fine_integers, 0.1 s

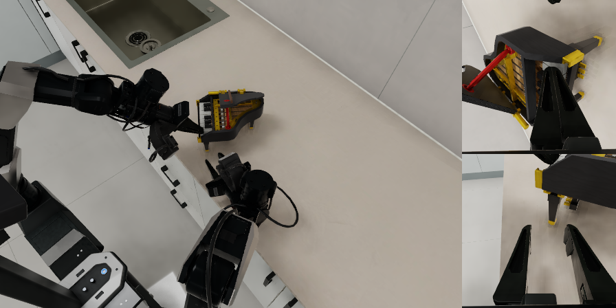R 379 -91 54, 32 94 -15, 95 -33 -1, 29. L 404 -22 98, 55 -54 -63, -44 46 -77, 0. Camera 96 -385 750, 40 33 -85, 63 -77 -1
37885,-9128,5367,-15796,-11211,-13511,2880,40416,-2162,9772,-9748,23792,-11202,0

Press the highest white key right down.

37899,-9114,5368,-15800,-11206,-13510,3000,40421,-2072,8806,-9822,23852,-11077,0
